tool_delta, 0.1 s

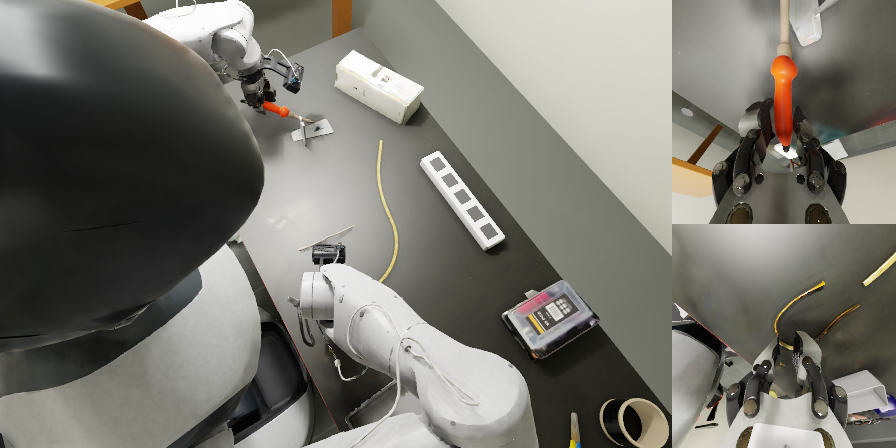R 0 929 196, 2 99 14, 100 -2 -1, 19. L -190 895 714, 10 99 2, -12 3 -99, 24. Camera 970, 0 92 39, 100 0 0

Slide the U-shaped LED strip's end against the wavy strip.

R497519499496505517506 L499500501500500500476
